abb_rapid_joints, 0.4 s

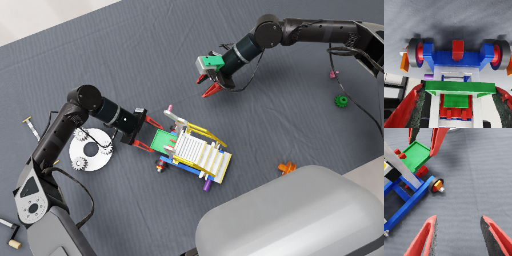R joints 27 142 -87 25 -47 -41, 477 -99 149, -2 74 -67, 98 -11 -15, 42. L joints -24 161 -117 -32 82 -79, 420 94 87, -53 -47 -71, 67 -74 0, 61. Camera 217 68 923, 21 -10 -97, -44 -90 0
T_ROB_R: MoveAbsJ [27.4,141.6,-87.3,24.5,-46.6,-41.1], vmax, fine, tool0;
T_ROB_R: g_MoveTo 42.1;
T_ROB_L: MoveAbsJ [-23.6,160.7,-117.1,-32.2,81.8,-79.2], vmax, fine, tool0;
T_ROB_L: g_MoveTo 61.5;

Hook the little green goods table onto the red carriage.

T_ROB_R: MoveAbsJ [27.1,141.3,-86.7,24.3,-46.8,-41.4], vmax, fine, tool0;
T_ROB_R: g_MoveTo 41.6;
T_ROB_L: MoveAbsJ [-23.8,160.4,-117.2,-32.2,81.8,-79.3], vmax, fine, tool0;
T_ROB_L: g_MoveTo 39.2;
